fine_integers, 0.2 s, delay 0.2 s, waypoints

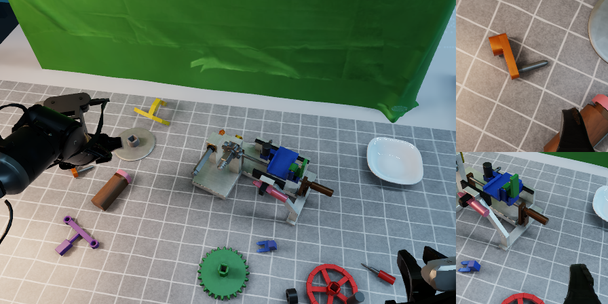R 259 -229 239, 84 17 -52, 25 -96 9, 24. L 417 324 122, 40 22 -89, 40 -91 -4, 35. Camera 93 -7 661, 57 9 -82, 16 -99 0
25910,-22886,23900,-26691,-4044,-15168,2379,41714,32440,12164,-28657,-5885,-6752,3469

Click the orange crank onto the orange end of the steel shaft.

25891,-22866,23883,-26742,-3996,-15152,2392,43009,41140,9771,-26343,-8924,-5782,3614
